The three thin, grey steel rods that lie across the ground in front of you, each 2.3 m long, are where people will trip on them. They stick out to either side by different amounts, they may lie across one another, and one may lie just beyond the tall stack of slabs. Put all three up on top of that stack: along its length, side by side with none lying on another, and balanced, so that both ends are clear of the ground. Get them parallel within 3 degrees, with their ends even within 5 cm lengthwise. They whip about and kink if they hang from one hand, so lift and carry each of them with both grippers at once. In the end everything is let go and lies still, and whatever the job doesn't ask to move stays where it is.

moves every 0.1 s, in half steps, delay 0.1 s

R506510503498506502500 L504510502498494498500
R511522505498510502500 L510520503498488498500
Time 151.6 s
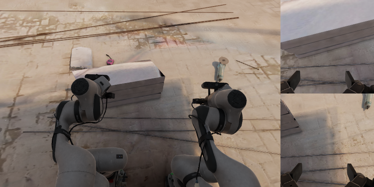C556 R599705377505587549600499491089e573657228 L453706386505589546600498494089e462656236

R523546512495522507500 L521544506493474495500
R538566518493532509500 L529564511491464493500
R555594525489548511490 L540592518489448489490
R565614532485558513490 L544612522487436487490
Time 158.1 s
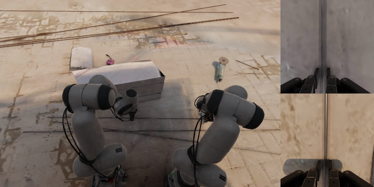C556 R643804399499600500501500400009e604649336 L493803399499600501500499600009e453644345

R498494496500500500491 L502496496498498498492
R498494496498500500495 L500496496
R498494496498500500495 L500496496
R498494496498500500495 L500496496
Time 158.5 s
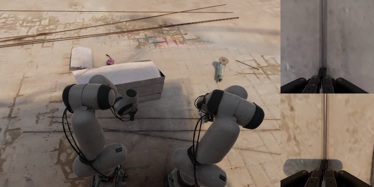C556 R644804399499600500500500400005e604649336 L493803399500600500499500600005e453644345

R498494496 L500496496
R498494496 L500496496
R498494496 L500496498
R498494496
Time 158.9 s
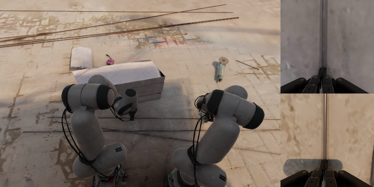C556 R644804399499600500500500400005e604649336 L493803398501600499499501600005e452645345

R498494496
R498494496
R498494496
R498494496
R498494496
R498494496
R496494496
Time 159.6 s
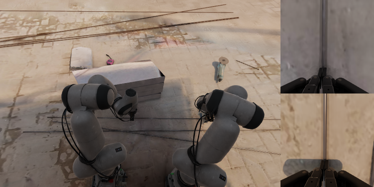C556 R644804399500600500500500400005e603649336 L493803398501600499499501600005e452645345

R496494498
R496494498
R496472498 L498478500
R496452500 L498460500
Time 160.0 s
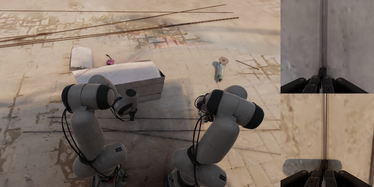C556 R644804399499600499500499400005e603648335 L493803398501600499499501600005e452643344

R492416503 L496426502
R489388507 L492398503
R475356512 L478372506
R473384509 L476398504506500503496
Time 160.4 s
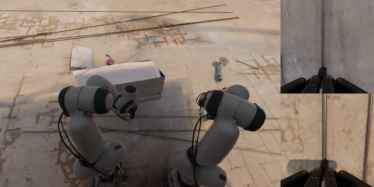C556 R644792399499600498500498400005e599644330 L494791399502600497499503600005e454638334

R461374510504498498495 L464396505507500505496
R468416503 L470424501507500505496
R458400506 L460400506504500504496
R447380513504500500495 L451372513507500505496
